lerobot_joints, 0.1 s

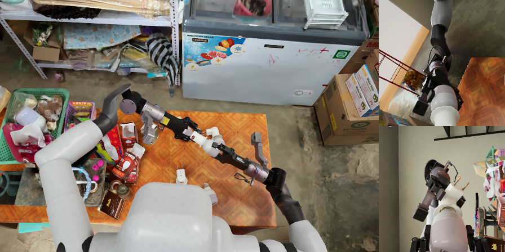R joints -9 41 -13 -94 120 54 27, 370 -108 230, 37 90 23, -3 26 -97, 50. L joints -76 28 94 -64 -33 -56 -52, 418 -40 242, -32 -88 -35, -47 47 -75, 34. Camera -26 -31 1240, 43 1 -90, 3 -100 0
{"right_j1.pos": -8.9, "right_j2.pos": 40.5, "right_j3.pos": -12.9, "right_j4.pos": -94.4, "right_j5.pos": 120.4, "right_j6.pos": 54.0, "right_j7.pos": 26.8, "right_grip.pos": 71, "left_j1.pos": -75.9, "left_j2.pos": 28.4, "left_j3.pos": 93.9, "left_j4.pos": -64.0, "left_j5.pos": -33.5, "left_j6.pos": -55.6, "left_j7.pos": -51.7, "left_grip.pos": 48}

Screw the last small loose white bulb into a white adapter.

{"right_j1.pos": -8.9, "right_j2.pos": 40.5, "right_j3.pos": -12.9, "right_j4.pos": -94.4, "right_j5.pos": 120.4, "right_j6.pos": 54.0, "right_j7.pos": 26.8, "right_grip.pos": 57, "left_j1.pos": -75.9, "left_j2.pos": 28.4, "left_j3.pos": 93.9, "left_j4.pos": -64.0, "left_j5.pos": -33.5, "left_j6.pos": -55.6, "left_j7.pos": -51.8, "left_grip.pos": 77}
